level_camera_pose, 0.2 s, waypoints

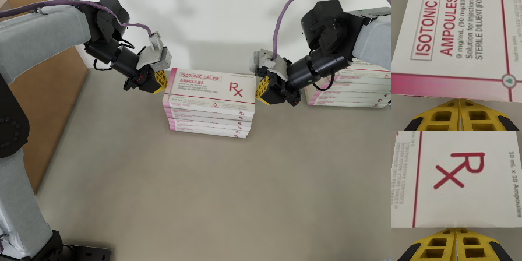R 144 429 327, -63 78 9, 15 1 99, 0. L -100 432 368, 69 72 -7, -8 -2 -100, 0. Camera 560, -3 88 47, 100 4 0
R536607332437578509515501599000 L475608342569572493492498400000

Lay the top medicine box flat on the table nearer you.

R531601332430571512513496599000 L480603340575565490488499401000
